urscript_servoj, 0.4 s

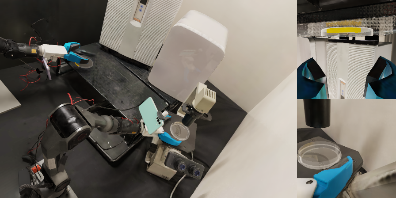R joints -1 89 -39 43 -44 103, 472 -443 27, 82 -55 -17, -56 -83 -1, 122. L joints -11 65 -21 10 -30 -56, 413 147 61, 95 -28 -16, 28 96 1, 114. Camera -169 -514 702, 68 27 -68, 61 -72 33
servoj([-0.0185, 1.5547, -0.6795, 0.7488, -0.7681, 1.7948]) # right
rq_move(29) # right
servoj([-0.1928, 1.1417, -0.3727, 0.1817, -0.5314, -0.9830]) # left
rq_move(45) # left

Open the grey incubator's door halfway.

servoj([0.0775, 1.4108, -0.5590, 0.8621, -0.8458, 1.6560]) # right
rq_move(39) # right
servoj([-0.1333, 1.0232, -0.5969, 0.6975, -0.2482, -1.5058]) # left
rq_move(72) # left
